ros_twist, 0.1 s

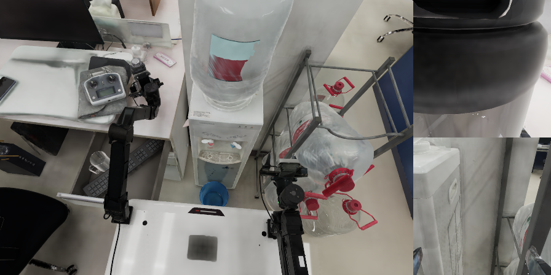R 244 -291 162, 100 1 -6, 1 -100 3, 88. L 625 350 81, 82 55 -15, 55 -83 -5, 70. Camera -124 -29 965, 46 3 -89, 9 -100 1

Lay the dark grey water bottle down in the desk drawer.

right_twist: {linear: {x: 0.000, y: 0.000, z: 0.000}, angular: {x: 0.00, y: 0.00, z: 0.00}}
right_gripper: {position: 0.088}
left_twist: {linear: {x: -0.063, y: -0.027, z: 0.039}, angular: {x: -0.06, y: 0.15, z: -0.12}}
left_gripper: {position: 0.028}
